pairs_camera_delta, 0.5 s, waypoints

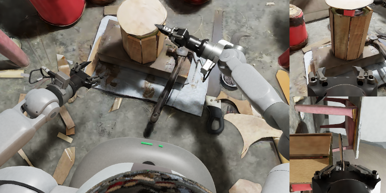R 43 -253 994, -88 -46 10, 1 -23 -97, 5. L -181 -111 1057, 43 -47 77, 83 54 -14, 70. Camera 1265, 0 -24 -97

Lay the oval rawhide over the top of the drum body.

R: position x=+3 y=+8 z=+18 rotation rx=-0.6 ry=+0.8 rz=-0.4 grip=-5 | L: position x=+0 y=+0 z=+0 rotation rx=+0.1 ry=+0.0 rz=+0.0 grip=+1
